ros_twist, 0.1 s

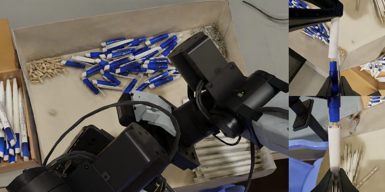R 243 -33 139, -22 84 -50, 92 1 -38, 8. L 260 22 204, 54 -3 -84, -56 73 -39, 11. Camera 122 -28 856, 29 -6 -96, -20 -98 0

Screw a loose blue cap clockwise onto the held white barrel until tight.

right_twist: {linear: {x: 0.000, y: 0.000, z: 0.000}, angular: {x: 0.00, y: 0.00, z: 0.00}}
right_gripper: {position: 0.000}
left_twist: {linear: {x: 0.000, y: 0.000, z: 0.000}, angular: {x: 0.00, y: 0.00, z: 0.00}}
left_gripper: {position: 0.000}
